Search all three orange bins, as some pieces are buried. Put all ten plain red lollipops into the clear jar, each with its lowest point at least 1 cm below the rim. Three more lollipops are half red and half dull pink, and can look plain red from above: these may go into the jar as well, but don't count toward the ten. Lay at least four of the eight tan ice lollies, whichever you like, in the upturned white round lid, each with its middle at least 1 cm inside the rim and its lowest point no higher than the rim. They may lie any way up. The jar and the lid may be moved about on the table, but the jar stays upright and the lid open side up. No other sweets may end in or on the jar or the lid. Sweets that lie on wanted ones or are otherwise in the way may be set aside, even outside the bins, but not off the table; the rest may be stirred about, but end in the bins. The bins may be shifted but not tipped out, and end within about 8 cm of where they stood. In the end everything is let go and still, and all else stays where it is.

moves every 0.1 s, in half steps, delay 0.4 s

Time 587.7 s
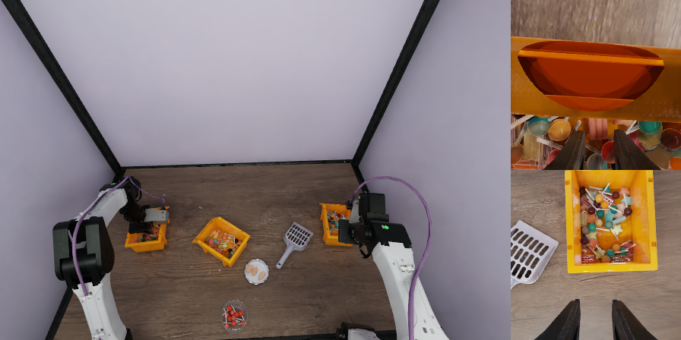C549 R575677338506588547599499490021 L402715357514599501519498402019

L498516500498502502500
L500520496494500502500
L498518494
L498514494
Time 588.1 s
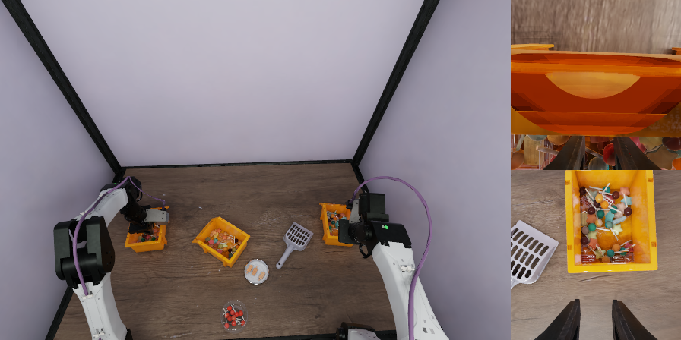C549 R575677338506588547599499490021 L402715358513599502517499401019

L498512496
L498512496
L498512496
L498512496
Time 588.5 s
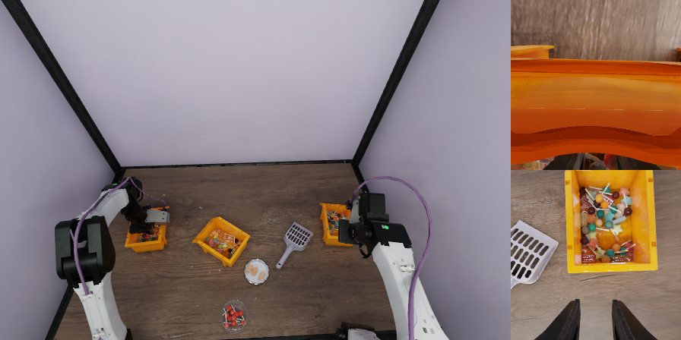C549 R575677338506588547599499490021 L402716358513599501517499401019

L498512494
L498512496
L500512496
L500512496
L500512496496500500495
L500510496496500500495
L500510496496500500494
L500510496496500500494
L500510496496500500495
L498508496496500500495
L498508496496500500495
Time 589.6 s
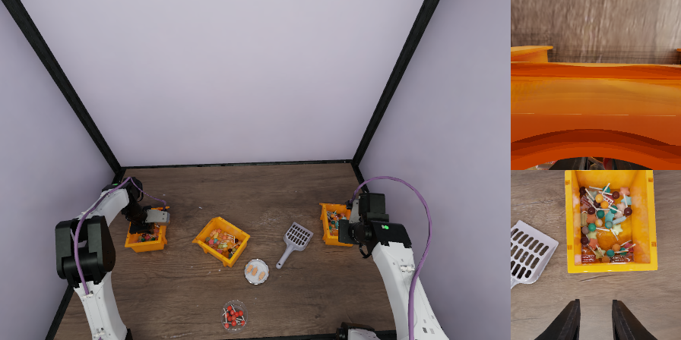C549 R575677338506588547599499490021 L402716358513599501517499401014

L498510496496500500495
L498510496496500500507
L498508496
L498510496
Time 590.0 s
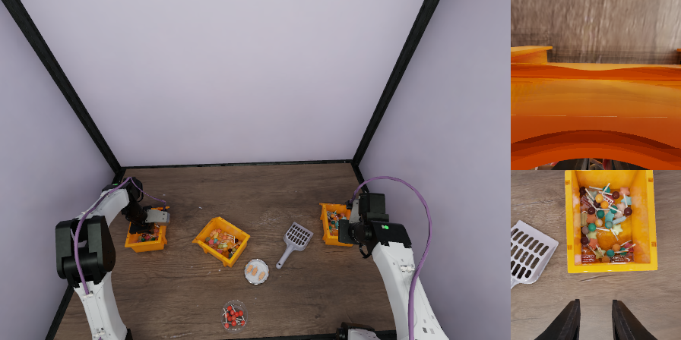C549 R575677338506588547599499490021 L402716358513599501517499401013

L500508496
L500508496
L498508496
L498508496
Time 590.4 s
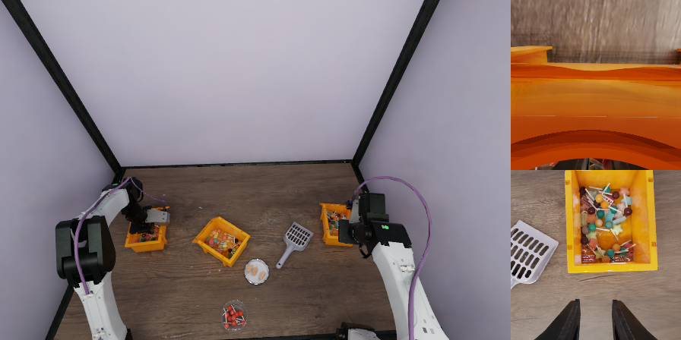C549 R575677338506588547599499490021 L402716358513599501517499401013

L498508496
L498500498
L498492498498500500500
L500470498
L500448500502500500500
L496416500
L494388502
L492364502
L492352496
L493366486
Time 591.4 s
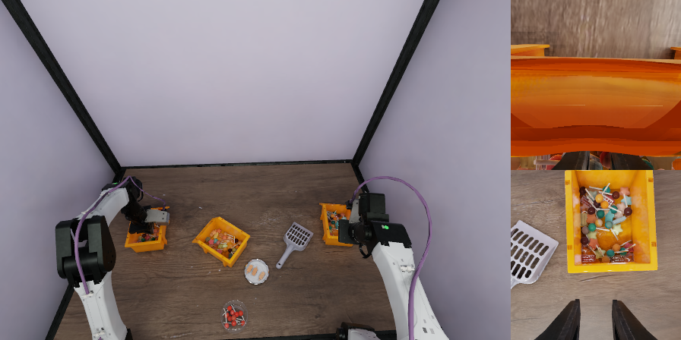C549 R575677338506588547599499490021 L402714357513599499517497401013

L493388478
L510426464496496498500
L528450459496492498500
L569464452498484500500
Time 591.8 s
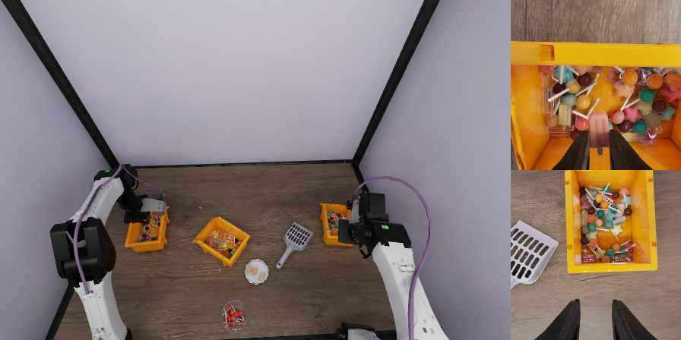C549 R575677338506588547599499490021 L402697361512599503516501401013

L607464444500478502500
L647456442506474502500
L663452449514468505500
L661458451516464503500
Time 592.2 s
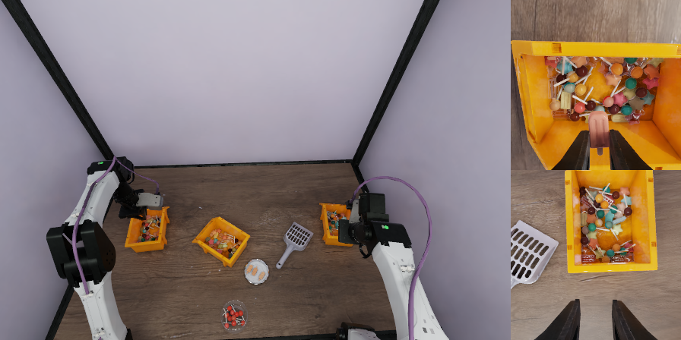C549 R575677338506588547599499490021 L403694357513599497517495402013

L657466451514460503500
L657472455514458503500
L657474453512458503500
L659474451512458501500
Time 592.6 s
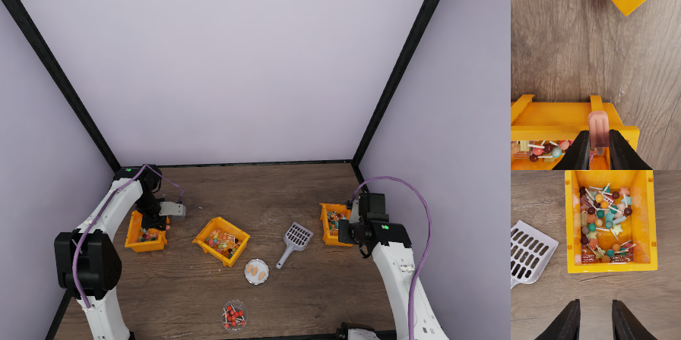C549 R575677338506588547599499490021 L429692346510599495522493403013

L657472449512456499500
L653474452512456499500
L651478458512458497500
L646490468510464497500
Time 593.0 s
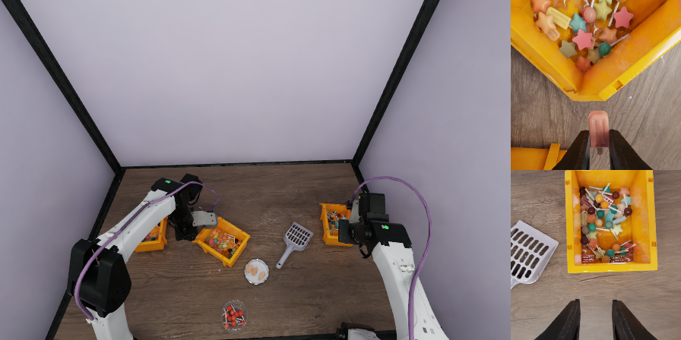C549 R575677338506588547599499490021 L456692337505600497531495405013

L638504466506468496500
L622508471506474496500
L612506474506478496500
L583496483506482494500
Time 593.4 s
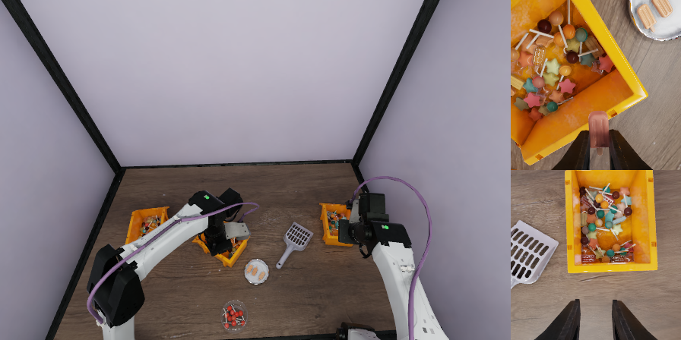C549 R575677338506588547599499490021 L480692327504600500541498409013

L563490491506484494500
L530484500504486494500
L516478507506488494500
L506476508504490494500
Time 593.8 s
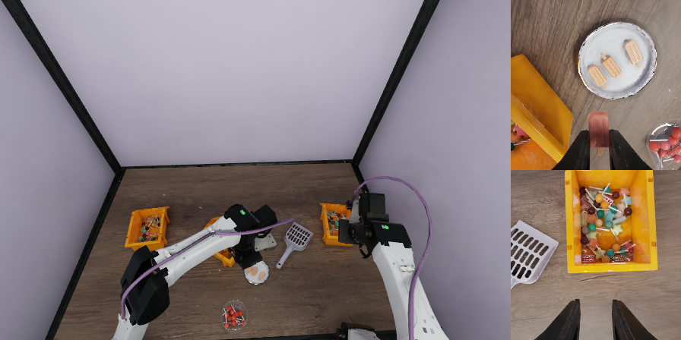C549 R575677338506588547599499490021 L497696321503600501546499411013

L506476508504492494500
L506476508504494494500
L506476508504494494500
L506476508504496494500
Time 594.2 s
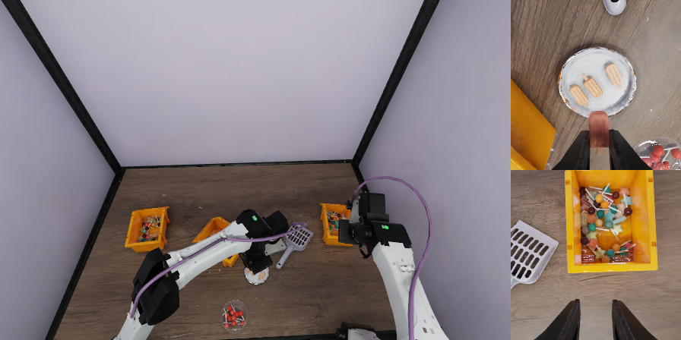C549 R575677338506588547599499490021 L502698319502600501549500413013

L506476508504496494500
L506476508504496494500
L506476508504496494500
L506476508504496494500
L506478508504496494500
L502484504504496496500
L500490502
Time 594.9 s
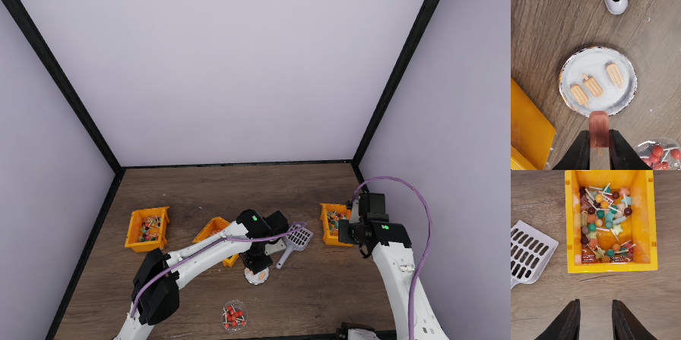C549 R575677338506588547599499490021 L502697319503600501549500413013

L498490502
L498490502
L500490502
L500490502
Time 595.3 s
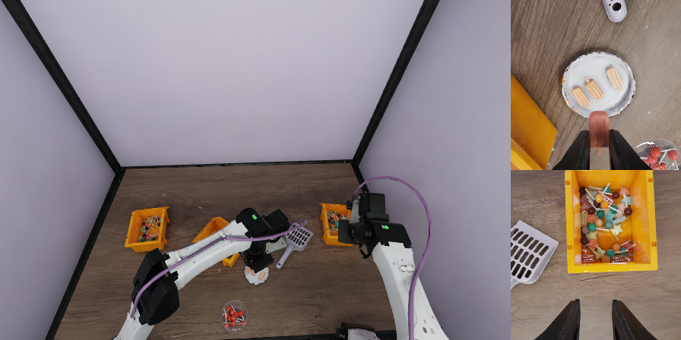C549 R575677338506588547599499490021 L503696320504600502550500414013

L500490502
L500490502
L500490502
L500492502
L500492502
L500492500
L500492500
L500496500502492498500
L502500500502482498500
L504514496502462498500
L506526494500444498500
L507544490500434498500
L507556490500430498500
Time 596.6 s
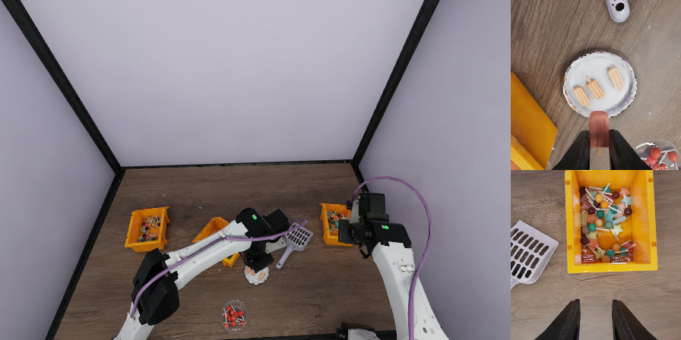C549 R575677338506588547599499490021 L503696320503600503553501415013

L508570492502444498500
L510576497502458498500
L510576501504476498500
L508574502504486498500
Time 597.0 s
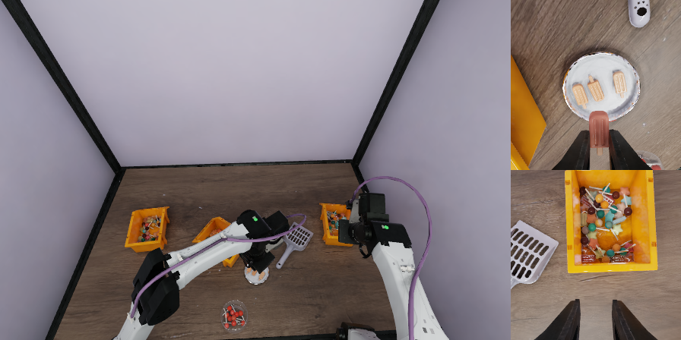C549 R575677338506588547599499490021 L503700319501600503574501433013

L506562502502494498500
L506552500
L506540500
L502532498
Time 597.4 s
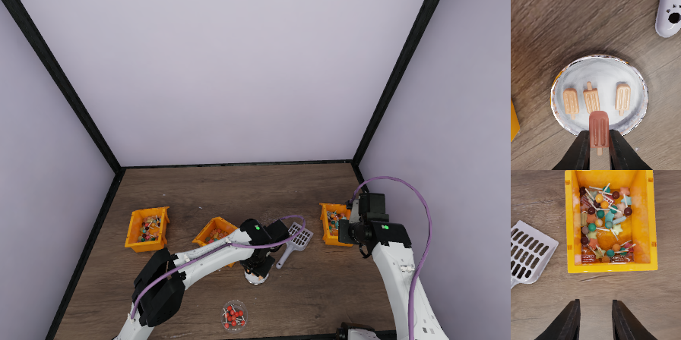C549 R575677338506588547599499490021 L503708319501600505584501446013

L498530496
L494530494
L494530492
L494530492498500506500
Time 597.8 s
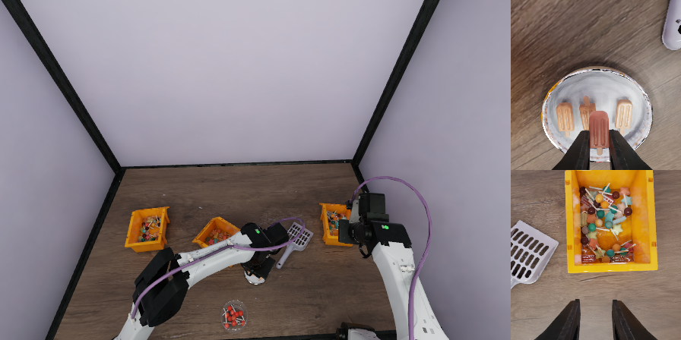C549 R575677338506588547599499490021 L504711320503600506585500447013

L492530492498500506500
L492530492498500506500
L492530492498502506500
L494530492498502506500
L494530492498502506500
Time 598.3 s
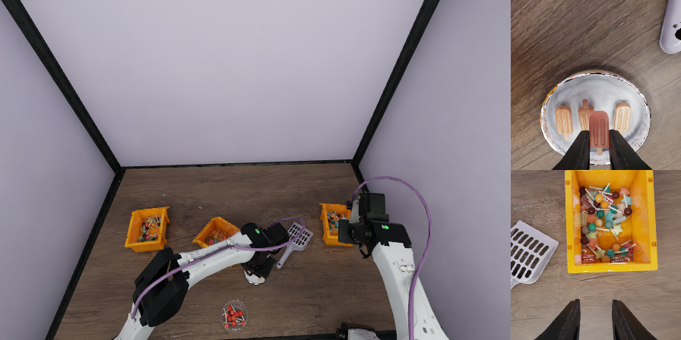C549 R575677338506588547599499490021 L505711320504600506585500447013

L494530492498502506500
L494530492498502506500
L494530492498502506500
L494528494
L496518496
L498506500
hold
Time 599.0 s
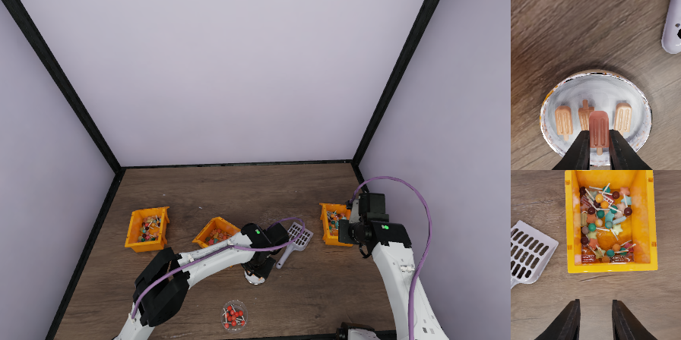C549 R575677338506588547599499490021 L504713319503600506585501447012

hold
hold
hold
hold
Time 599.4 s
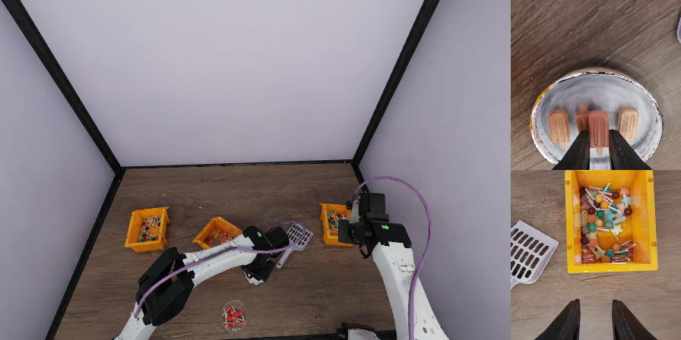C549 R575677338506588547599499490021 L504715319501600505585502447012

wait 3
L500490500
L500482500
L504484498
L510484495
L510486497
L510490497
L510490499
L510490499
L510490499
L510490499
L510490499
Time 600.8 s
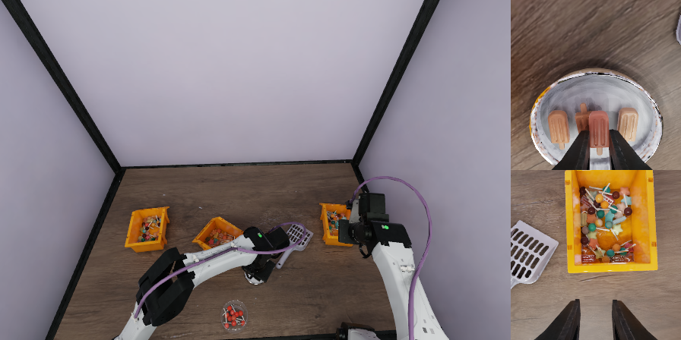C549 R575677338506588547599499490021 L504715319500600506585503447012

L510490499
L508490498
L506492500
L502496500
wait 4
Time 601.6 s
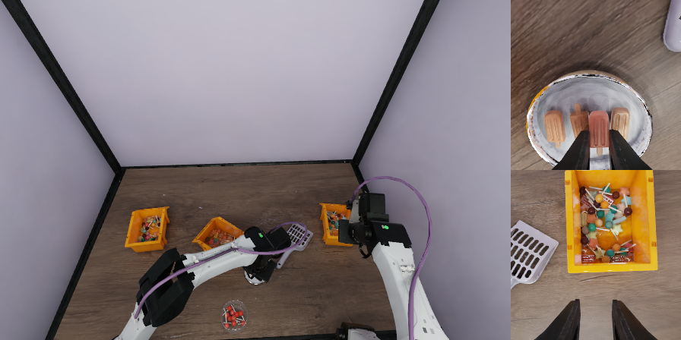C549 R575677338506588547599499490021 L505714319501600507584502447012

hold
hold
hold
hold
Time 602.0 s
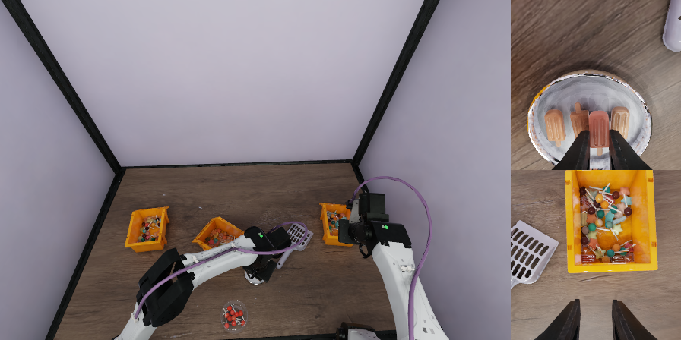C549 R575677338506588547599499490021 L505714319501600507585502447012

L498502500498500500514
L500502500498500500509
L500502498500500500505
hold
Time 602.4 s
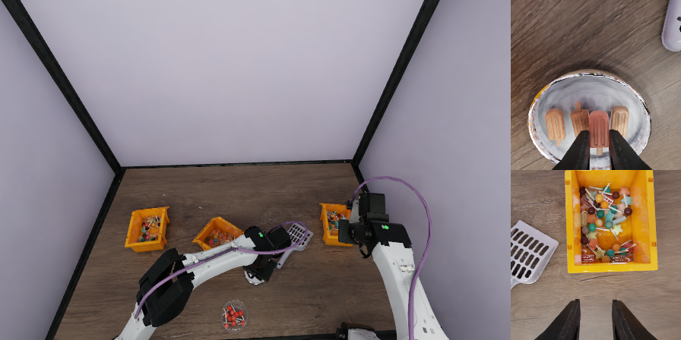C549 R575677338506588547599499490021 L505714319501600507585502447012

hold
L498504500
L498504502
L498504500
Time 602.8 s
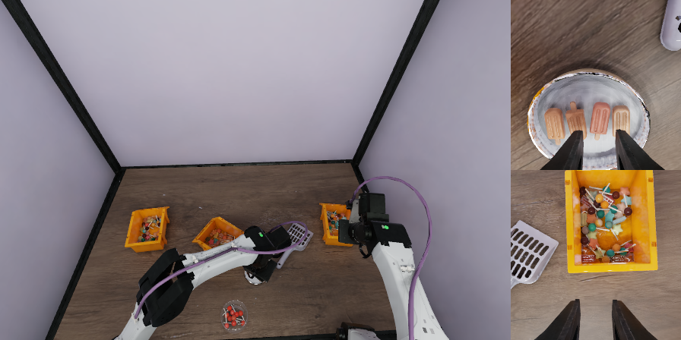C549 R575677338506588547599499490021 L505714318501600506585502447021

hold
hold
hold
hold
hold
hold
L498504500
L496504498
L496504498
L496504498
L496502498
L498502498
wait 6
L498488500
L498474500
L500440500
L504406502
L508372504
L502360502
L478382501498496502500
L458408500496492506500
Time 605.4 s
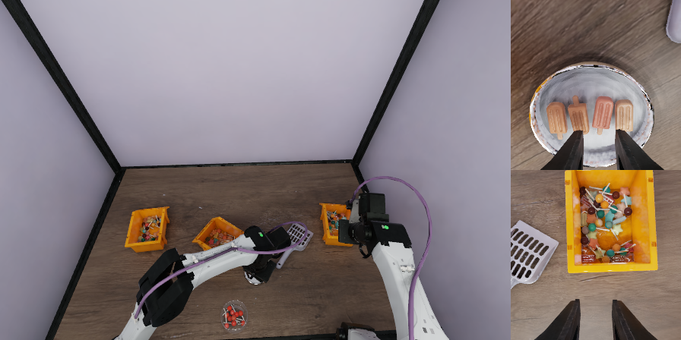C549 R575677338506588547599499490021 L505711318500600505585503447021

L417446513493480510500
L386464534495468510500
L355468558500454508500
L336464567504446506500
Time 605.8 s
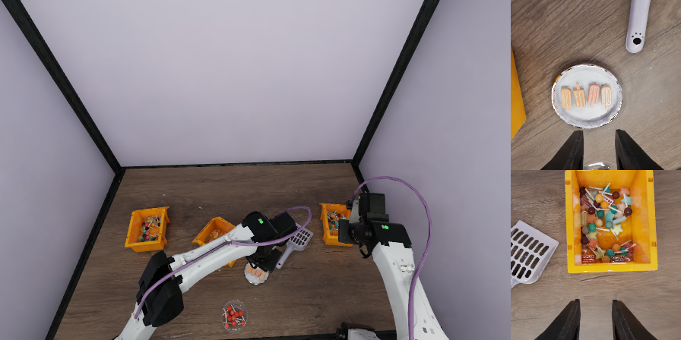C549 R575677338506588547599499490021 L507694320503600507585501447021

L332462573508442506500
L332466575512442509500
L334472577513442511500
L334478575513442511500
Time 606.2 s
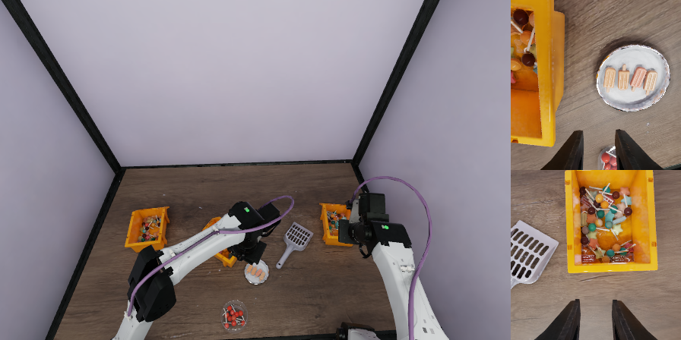C549 R575677338506588547599499490021 L489694326495600501593505464021

L334478577515440513500
L332476577517440513500
L332474577519440513500
L332476575519440515500
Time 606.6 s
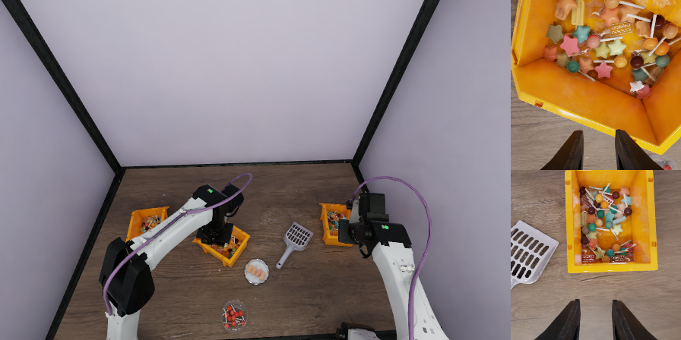C549 R575677338506588547599499490021 L463693337489599499599510494021

L331476579521442515500
L333478583521444517500
L339486583519448517500
L346492578515450519500
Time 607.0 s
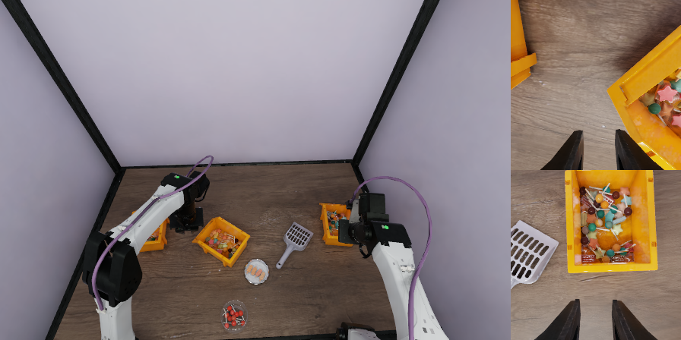C549 R575677338506588547599499490021 L438692347484599499595516526021

L377496559511460517500
L403496545509470515500
L439508521505482512500
L461520512503490510500
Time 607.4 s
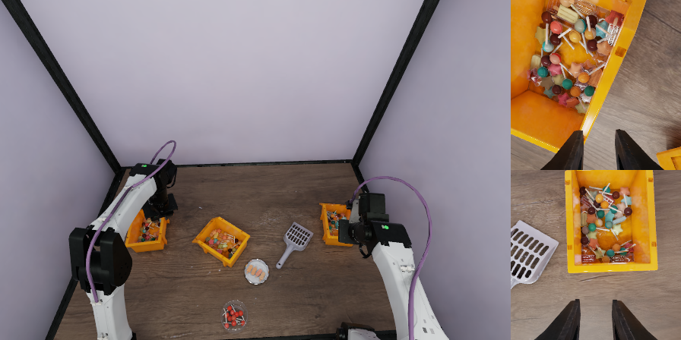C549 R575677338506588547599499490021 L413691359479598501583517553021

L469542508504496508500
L472564506504498506500
L469570508504498506500
L469562516508498506500
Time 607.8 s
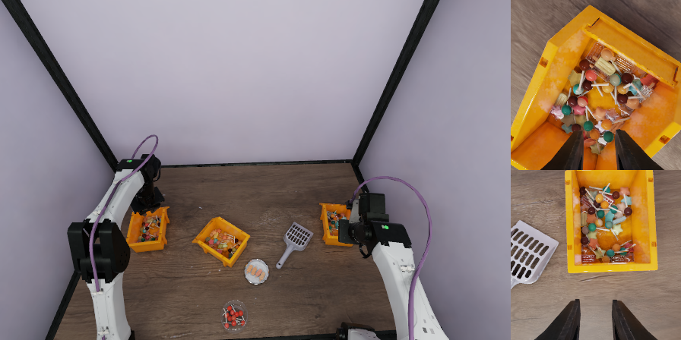C549 R575677338506588547599499490021 L403693364475597501575519563021

L471540522512498507500
L475532521510500507500
L477518517508500506500
L479506513506500506500
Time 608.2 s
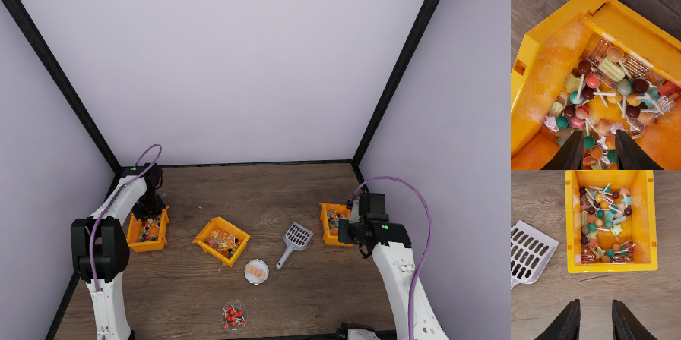C549 R575677338506588547599499490021 L402705362475597498574521564021

L479502509502500506500
L480500507502500506500
L480500503
L480500503
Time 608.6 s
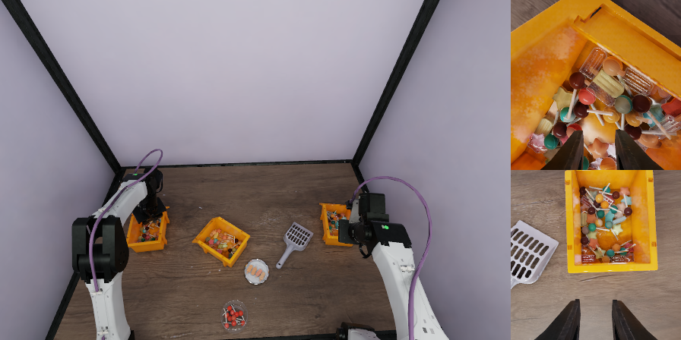C549 R575677338506588547599499490021 L401709364475597501574518565021

L480500503
L480500503500500506500
L480500501500500506500
L480500501500500506500
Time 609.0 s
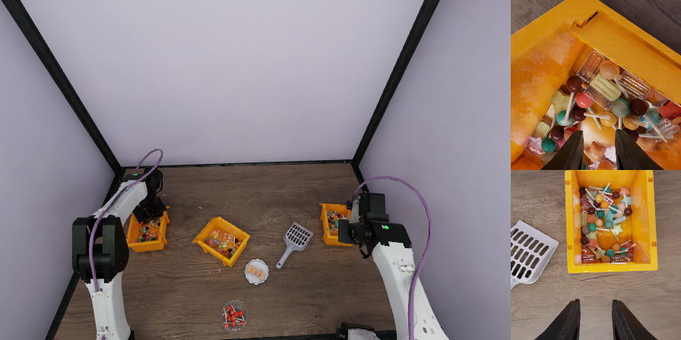C549 R575677338506588547599499490021 L401709364475597502574518565021

L480500501500500506500
L480500501500500506500
L480500501498500506500
L482500501
L486500501
L492498504
L494496506
L494496506
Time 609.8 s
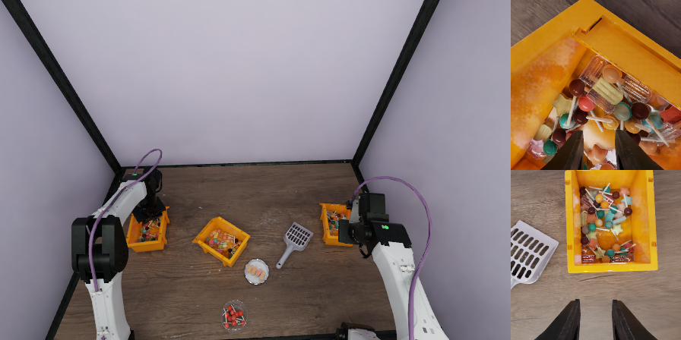C549 R575677338506588547599499490021 L400709364474597502573519565021

L494496506
L494496506
L494496506
L494496506
L496496506
L496496506
L498494506
L498492506
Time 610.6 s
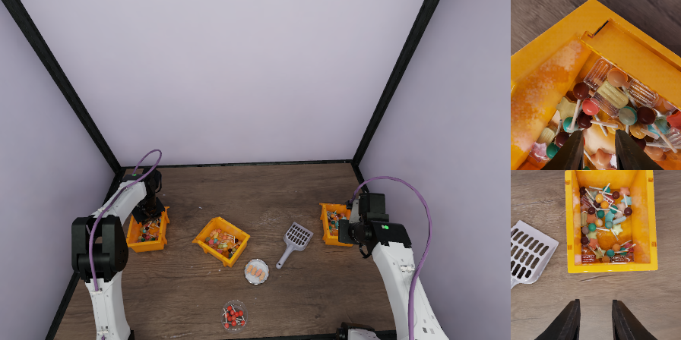C549 R575677338506588547599499490021 L399709364473596501573520565021

L498492506
L500492508502510498500
L500490508500520496500
L502488508496542494500
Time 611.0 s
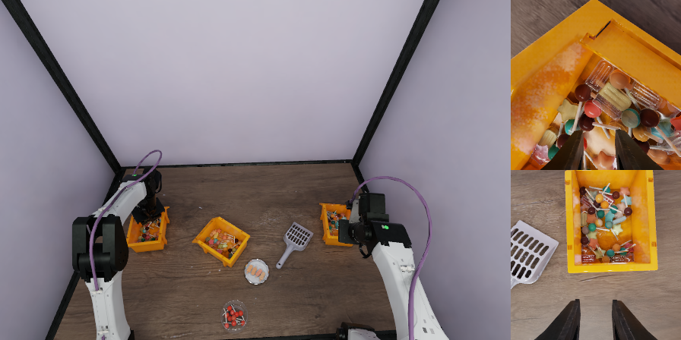C549 R575677338506588547599499490021 L399710364473596501574521564021

L506486508491562489500
L510484507487582483500
L514482507485594479500
L518478509485602477500
L519474513485606475500
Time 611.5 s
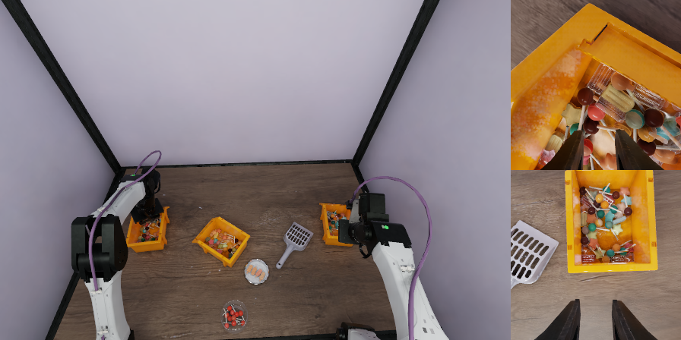C549 R575677338506588547599499490021 L398710364473596501582522553021

L522476509483608475500
L524482503481608475500
L524496495477604477500
L527502489475600477500
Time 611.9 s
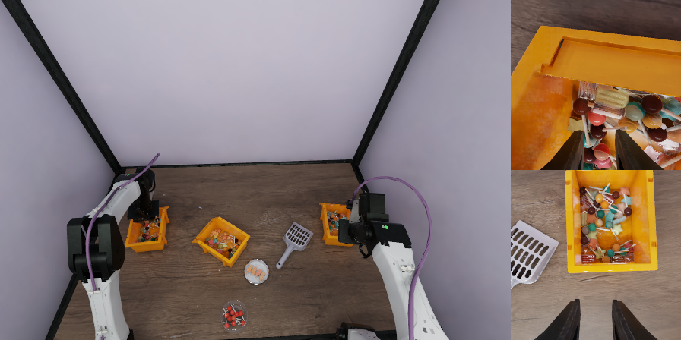C549 R575677338506588547599499490021 L397709365481598503598518513021

L525510487479582479500
L525516487483564481500
L523518485489540483500
L521516491493524486500
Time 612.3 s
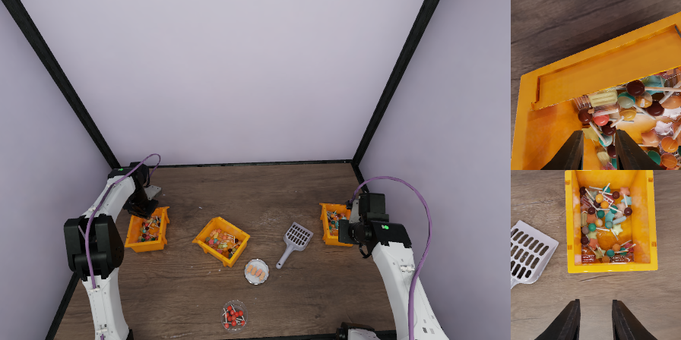C549 R575677338506588547599499490021 L397706367489599502593511465021

L518510493497512488500
L518506493497506490500
L516506493499502490500
L516506493499502490500
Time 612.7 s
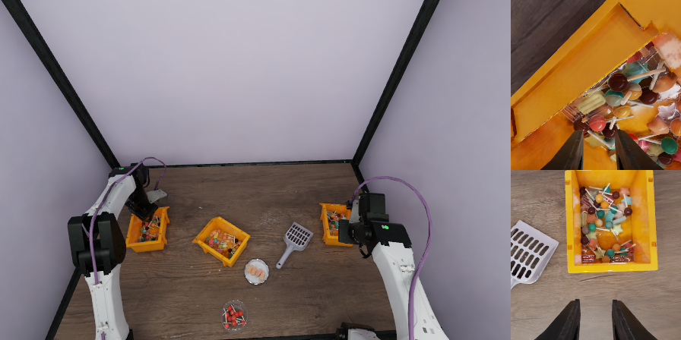C549 R575677338506588547599499490021 L398709366493600497582504443021

L516506493499500490500
L516506493499500490500
L518506493497500490500
L516506493497500490500
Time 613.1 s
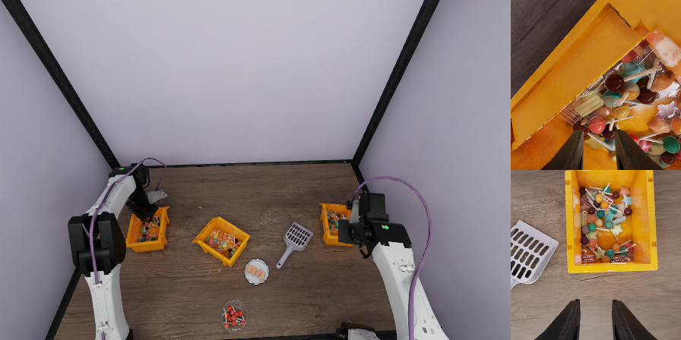C549 R575677338506588547599499490021 L398709366493600497581504441021

L516506493497500490500
L516506493497500490500
L516504493499500490500
L516504493499500490500
L516504493499500490500
L514504493496500492500
L512504493496500492500
L512504493496500494500
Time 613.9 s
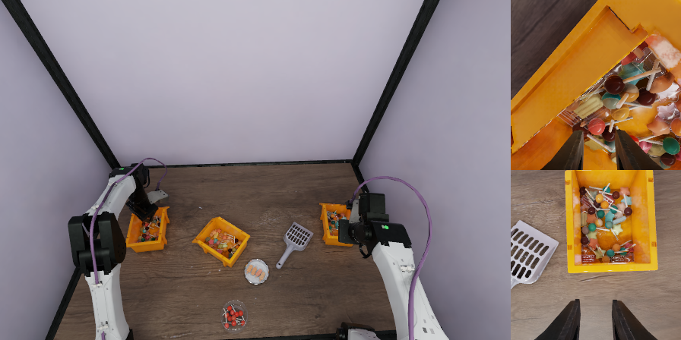C549 R575677338506588547599499490021 L398709366495600497581503441021

L512504493498500494500
L510502493498500494500
L510502493498500494500
L510502493498500494500
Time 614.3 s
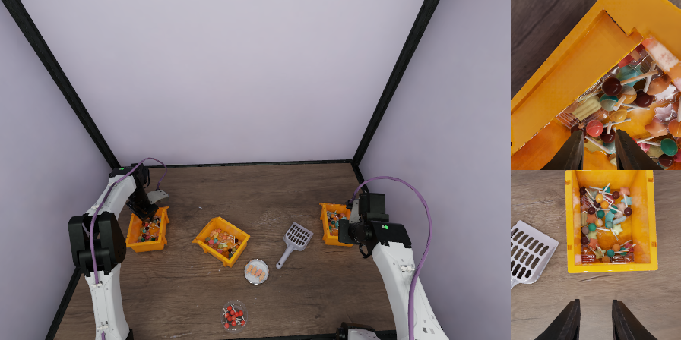C549 R575677338506588547599499490021 L399710366495600497581502441021

L510502493498500494500
L512502493498500494500
L510502493498500494500
L508500494
L506498496
L506498496
L504498496
L504496498
L502494500
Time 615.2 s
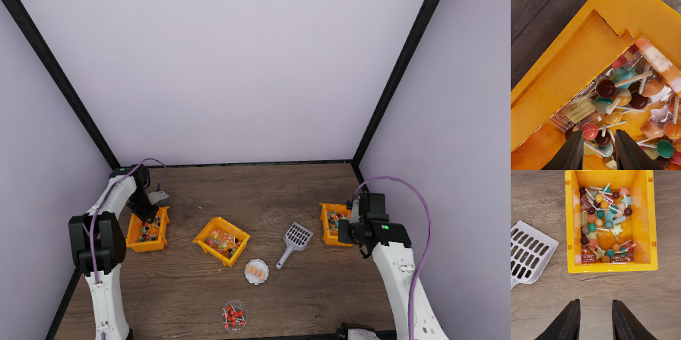C549 R575677338506588547599499490021 L400710366497600497581500441021

L502494500
L502500498
L502506498
L502506498
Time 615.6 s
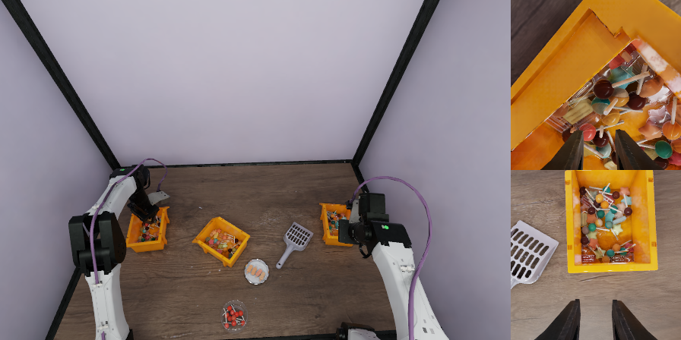C549 R575677338506588547599499490021 L400710365498600496581500441021

L502506500
L500506504
L500506504
L502504506
L502500506
L502498506
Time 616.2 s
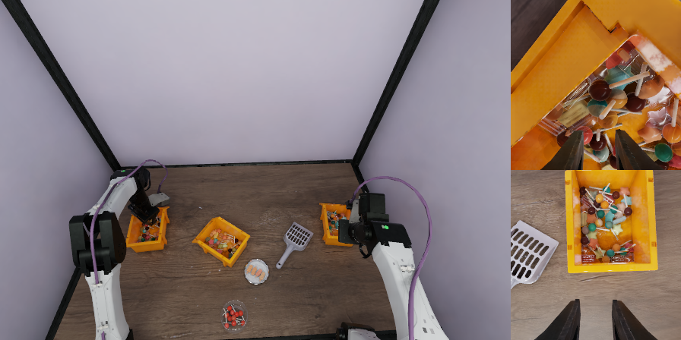C549 R575677338506588547599499490021 L400712364498600495581499441021

L502498504
hold
L502498502
hold
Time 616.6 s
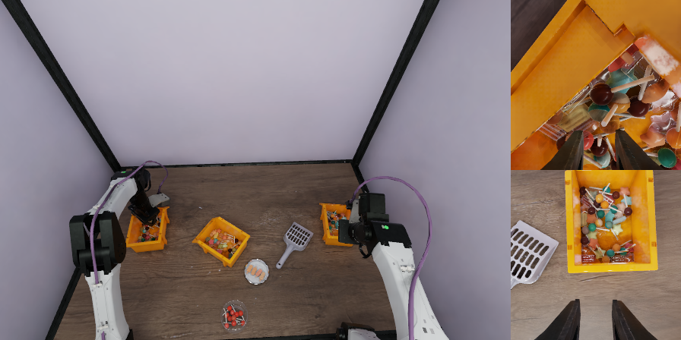C549 R575677338506588547599499490021 L400713365498600496581499441021

hold
L502496502
L502496502
L502496502
L502496502
L502496502
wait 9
L500498500500500500495
L500498500500500500495
L500498500500500500494
L500496500500500500494
L500498500500500500494
L500498500500500500495
